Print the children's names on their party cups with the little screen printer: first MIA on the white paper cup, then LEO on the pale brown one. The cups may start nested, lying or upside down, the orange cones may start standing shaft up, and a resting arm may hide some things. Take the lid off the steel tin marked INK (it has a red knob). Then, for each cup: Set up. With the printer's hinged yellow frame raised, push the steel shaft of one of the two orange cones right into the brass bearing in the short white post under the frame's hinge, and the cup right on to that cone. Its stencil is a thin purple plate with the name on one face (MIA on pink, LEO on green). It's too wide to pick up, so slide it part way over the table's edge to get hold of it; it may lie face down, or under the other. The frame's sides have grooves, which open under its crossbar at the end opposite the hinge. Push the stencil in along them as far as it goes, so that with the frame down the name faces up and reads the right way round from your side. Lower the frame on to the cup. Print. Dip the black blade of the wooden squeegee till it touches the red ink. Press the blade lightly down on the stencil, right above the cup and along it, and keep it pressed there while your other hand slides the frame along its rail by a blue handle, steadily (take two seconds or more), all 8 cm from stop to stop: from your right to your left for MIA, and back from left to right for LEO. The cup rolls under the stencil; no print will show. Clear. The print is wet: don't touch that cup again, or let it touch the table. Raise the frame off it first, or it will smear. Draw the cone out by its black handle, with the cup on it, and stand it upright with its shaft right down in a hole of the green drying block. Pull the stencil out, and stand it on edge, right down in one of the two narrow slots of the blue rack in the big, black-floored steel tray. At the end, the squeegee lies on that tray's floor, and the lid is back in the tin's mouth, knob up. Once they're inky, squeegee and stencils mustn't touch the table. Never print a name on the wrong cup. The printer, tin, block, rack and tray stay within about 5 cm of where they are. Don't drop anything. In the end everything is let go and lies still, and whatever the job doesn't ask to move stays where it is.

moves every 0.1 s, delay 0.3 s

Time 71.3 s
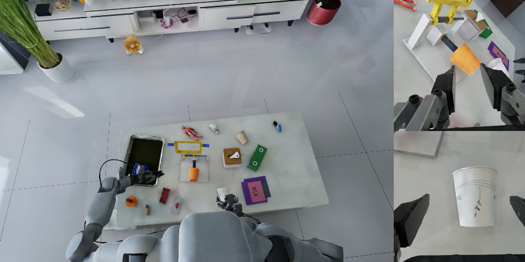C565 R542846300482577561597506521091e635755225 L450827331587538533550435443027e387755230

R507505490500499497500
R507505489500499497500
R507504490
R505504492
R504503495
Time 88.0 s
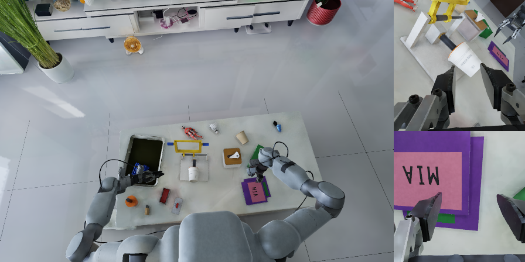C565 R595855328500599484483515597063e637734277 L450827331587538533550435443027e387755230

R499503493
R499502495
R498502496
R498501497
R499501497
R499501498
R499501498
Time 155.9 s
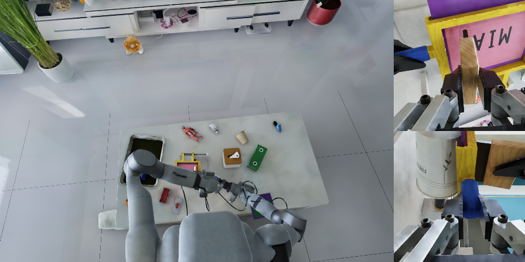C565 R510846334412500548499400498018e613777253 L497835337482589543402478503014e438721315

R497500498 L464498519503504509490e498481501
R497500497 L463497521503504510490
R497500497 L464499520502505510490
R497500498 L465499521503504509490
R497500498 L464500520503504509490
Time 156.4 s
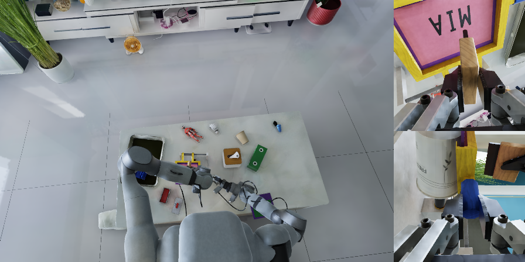C565 R510846334412500548499400498018e613777253 L483831344474585547407466510014e435712315

R497500498 L465502519502504509490
R497500497 L465503519502504509490
R497500497 L465503520502504509490
R497500498 L465504519502505509490
R497500498 L465504519502505509490
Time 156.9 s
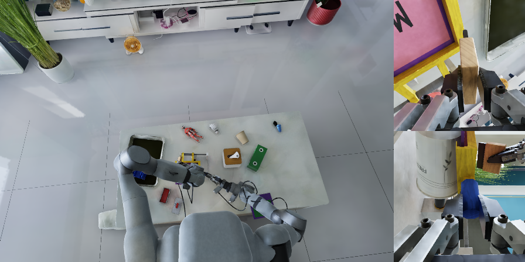C565 R510846334412500547499400498018e613777253 L468832353466579552414452517014e433710315

R497500498 L464506518502504509490
R497501497 L465506519502504509490
R497501497 L465508518501504509490
R497500498 L466508517501504508490e490510496
R497500498 L466508518501505508490e488513495
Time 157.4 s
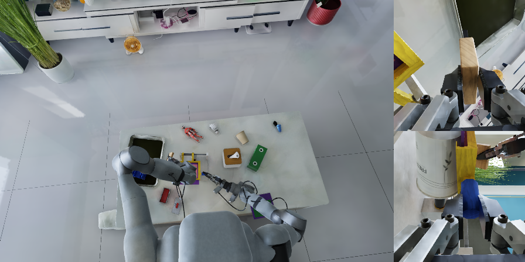C565 R510846334412500547499400498018e613777253 L454836360461573556423441523014e432710314

R497501497 L466510516501504508490
R497501497 L467510517501504508490
R497500498 L467509517501504509490
R497500498 L467508518501505509490
R497500498 L468509518501505509490e491515494
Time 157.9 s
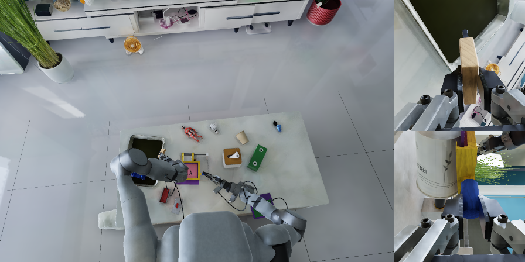C565 R510846334412500547499400498018e613777253 L439841369457567561434431529014e429714313

R497501497 L467508518501505509490e489516493
R497501497 L466510517500504508490
R497500498 L467508519500505509490
R497500498 L467507520501505509490
R497501497 L471507518501505509490e498516495
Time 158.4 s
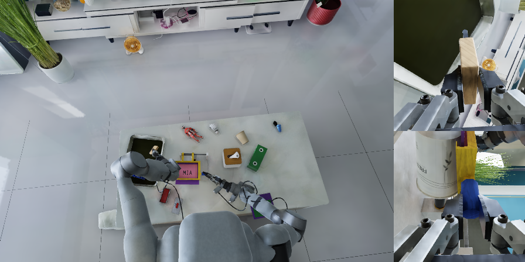C565 R510846334412500547499400498018e613777253 L425847377454560565447422535014e428721311

R497501497 L475505515500504508490e496516494
R497500498 L478504512500502506490
R497500498 L487500509501501504490
R497500498 L490500508501501504490
R497501497 L492501508501502503490
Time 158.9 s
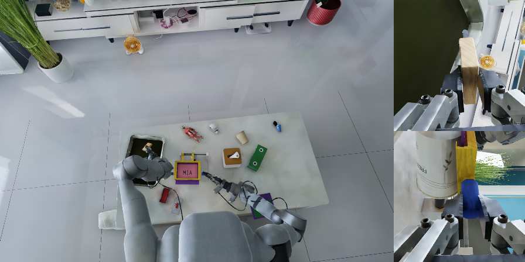C565 R510846334412500547499400498018e613777253 L412851385452554569462416539014e428728310

R497501497 L490500508501502503490
R497500498 L491499507501502503490
R497500498 L493499507500502503490e495507496
R497501498 L494500506500501503490e494507495
R497501498 L491500505501500502490
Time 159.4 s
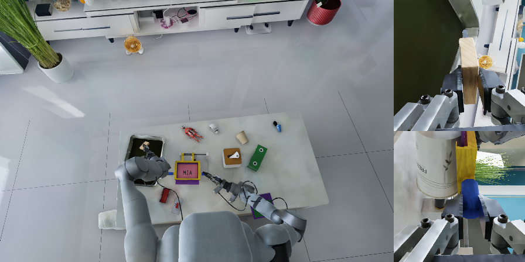C565 R510846334412500547499400498018e613777253 L407853388451552570467414540014e428731309

R497500497 L493500506501501502490
R497500497 L494498505
R497500498 L497497503
R497500498 L500497502
R497500498 L500497502
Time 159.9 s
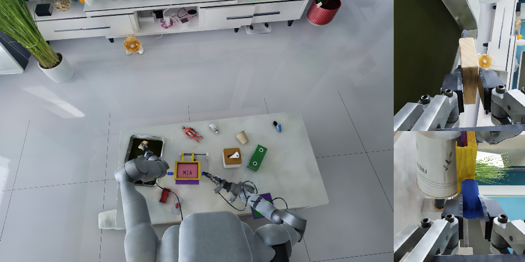C565 R510846334412500547499400498018e613777253 L405854389450550571471414541014e427734308

R497501497 L500497502
R497501497 L500497502
R497500498 L500497502
R497500498 L500498502
R497501498 L500498502
R497501497
R497500497
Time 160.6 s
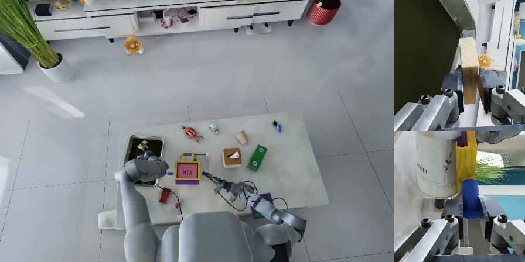C565 R510846334412500547499400498018e613777253 L404854390450549571472413541014e428736307

R497500498
R497500498
R497500498
R497501497
R497501497 L500513500
R497500498 L500527500
R497500498 L501530497
R497500498 L500523497
R497501497 L500510498500500500514
R497501497 L503505495e494506495
R497500498 L505502493500500500517e492503495
R497500498 L503503489499499499508
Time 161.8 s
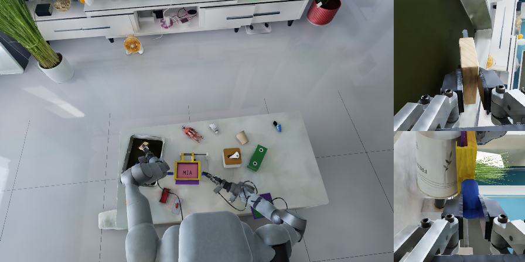C565 R510846334412500547499400498018e613777253 L404862390450549571472413540014e431743305

R497500498 L506504487499499500505
R497501497 L507502486
R497501497 L505503489
R497500498 L506504489
R497500498 L503502490e492501496
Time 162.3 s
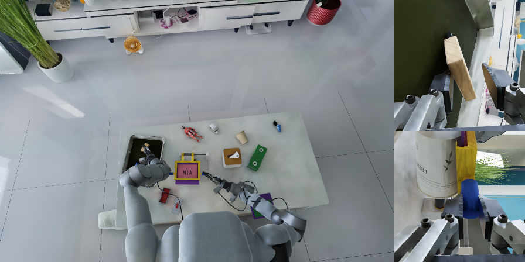C565 R510846334412500547499400498018e613777253 L407862387450548572473412539032e429744304

R497500498 L504502489e491501495
R497501497 L502503491
R497501497 L503504492
R497500498 L503503492
R497500498 L504503490
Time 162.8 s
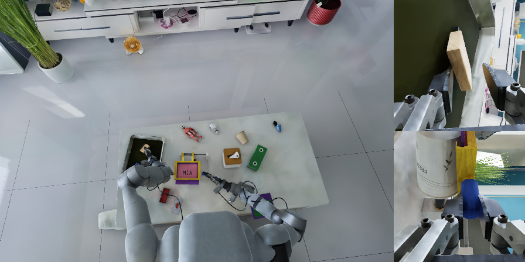C565 R510846334412500547499400498018e613777253 L409862384450548572472413540032e428744303

R497500498 L503503489
R497501497 L502503492
R497501497 L500503495
R497500498 L499502497e495502497
R497500498 L499502497e495501497
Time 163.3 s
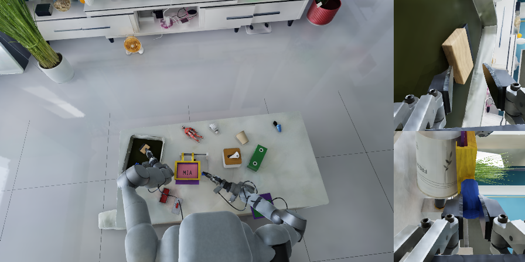C565 R510846334412500547499400498018e613777253 L411862381450549572472413540032e427744303

R497500498 L498503496
R497501497 L499503496
R497501497 L499503496
R497500498 L499503496
R497500498 L499503496
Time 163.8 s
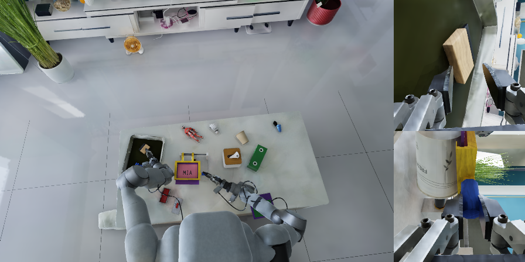C565 R510846334412500547499400498018e613777253 L411862381450549572472413540032e426744302

R497500498 L499502497
R497501497 L499502498
R497501497
R497500498
R497500498
R497500498
R497501497 L501485498
R497501497 L502470497
R497500498 L502472500
R497500498 L506477497500504495500
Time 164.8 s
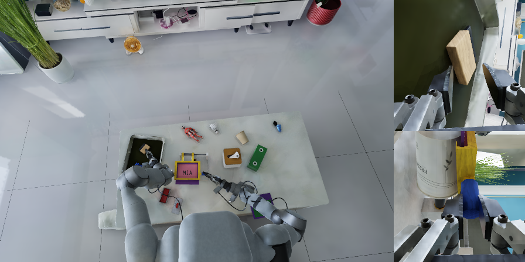C565 R510846334412500547499400498018e613777253 L411862380450549571472413540032e425743302

R497500498 L508477491500507492500
R497501497 L507480488500509490500
R497501497 L512488486499512487500
R497500498500499500509 L511491484499513486500
R497500498 L507490484499512486500
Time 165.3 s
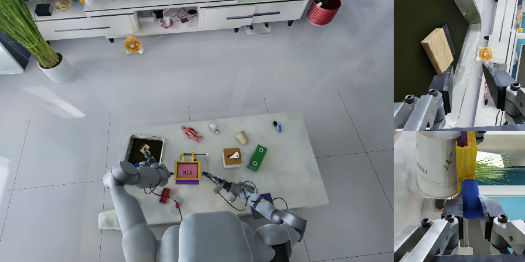C565 R510846334412500547499400498018e613777253 L413850378458552574468415542032e415730302

R498492500493498500500 L508491484499512487500
R499483502486498500500 L508490485500512487500
R499473504483499500500 L508490485500512487500
R496465505482499501500 L507490485499511487500
R493462507482499502500 L502494491500506492500
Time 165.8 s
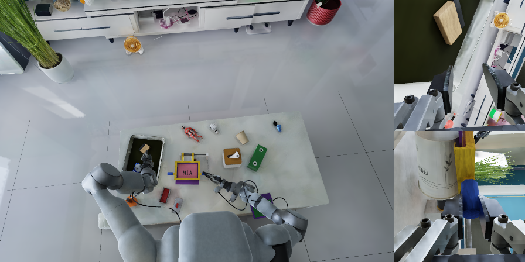C565 R511846334411505546498400506019e615775253 L419846371490559580459425551032e402718296

R493462510483500503500 L498497497e493498492
R493462513484500503500
R494463515483499502500
R495465518483499502500
R495466520484500501500
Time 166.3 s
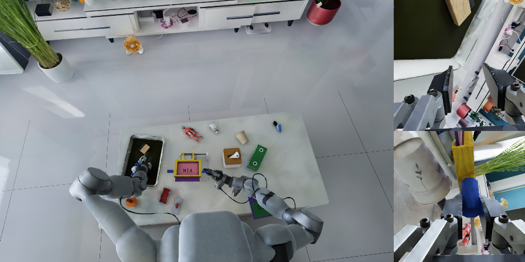C565 R512836337412521542498409542019e626766253 L422843367508560580455431556032e395713290

R495470521483500501500
R496471522483500501500
R497474525484500501500
R497477526483500501500
R497480528483500501500
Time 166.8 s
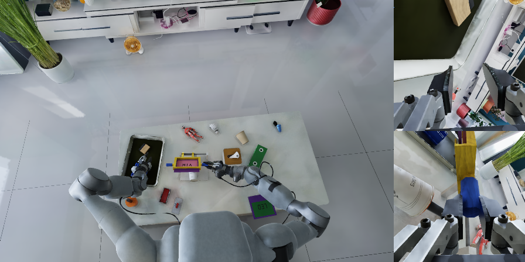C565 R511824344411534532499430571018e629759260 L422843367508560580455431556032e395713290

R497482529483500501500
R498485530483500501500
R498488531483501500500
R499491522490501500500
R499494519492501500500
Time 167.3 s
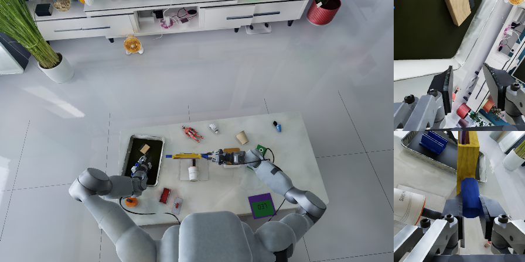C565 R511816356411542516499461592019e625758273 L422843367508560580455431556032e395713290

R498496516489500501500
R498496518490500500500
R499497514494501500500
R499497512495501500500e489503509
R499498510495500500500
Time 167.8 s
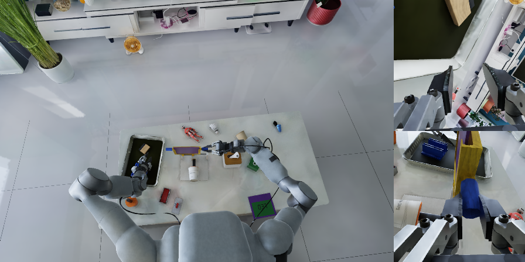C565 R511814364411544508499480598019e618758282 L422843367508560580455431556032e395713290

R499498510495500500500
R499498510495501501500
R499498510495501501500
R499499510495500500500
R499498507
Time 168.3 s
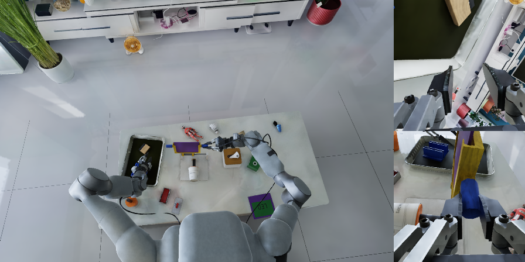C565 R511814369411545503499491600019e612759288 L422843367508560580455431556032e395713290

R499498504
R498497502
R498497501
R498497501
R498497501
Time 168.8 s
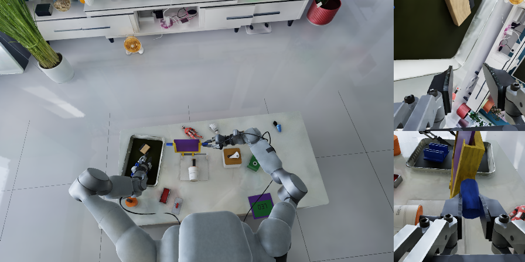C565 R511814371411545501499496600019e610758291 L422843367508560580455431556032e395713290

R498497501
R498497501
R498497501
R498498501
R498498501
R499498501
R499498501
R499498501501500500517
R499498501501500500517
R499499499500500500513
R501503497
R501504496
R502505496
R501505496
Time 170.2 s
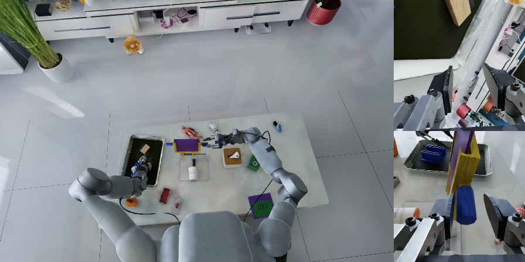C565 R510813373411545502500495600035e610758291 L422843367508560580455431556032e395713290

R514498496
R526492496
R531488496500499499505
R526486495502498498505
R512486490508495494500
R501488485512493491500
R490493479514492490500
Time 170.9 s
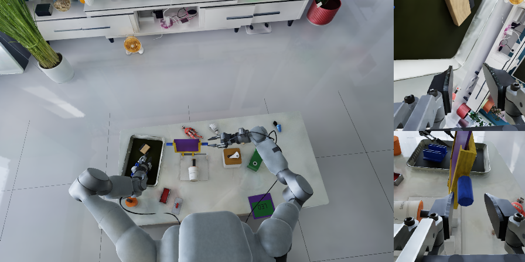C565 R519808372411546503500494600038e615755289 L422843367508560580455431556032e395713290

R489500476515493490500
R489507474515494490500
R488512473514494491500
R487516475514494491500
R487520477515494492500
